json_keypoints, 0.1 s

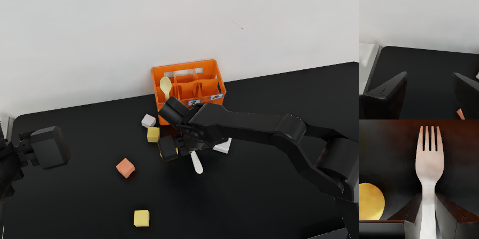R 388 -35 14, 26 1 -96, 7 -100 0, 10. L 351 301 307, 79 0 -61, 1 -100 1, 45. Camera 81 79 740, 48 -13 -87, -26 -97 0
{"right": {"points": [356.8, -37.2, 129.7, 387.4, -20.6, 13.9, 389.5, -50.4, 14.0]}, "left": {"points": [256.3, 301.0, 380.5, 351.4, 269.0, 307.3, 350.6, 333.6, 306.4]}}

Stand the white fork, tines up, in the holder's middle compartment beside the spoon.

{"right": {"points": [345.2, -38.0, 131.0, 376.2, -26.3, 15.2, 377.6, -46.3, 15.3]}, "left": {"points": [256.3, 301.0, 380.5, 351.4, 268.7, 307.2, 350.5, 333.8, 306.3]}}
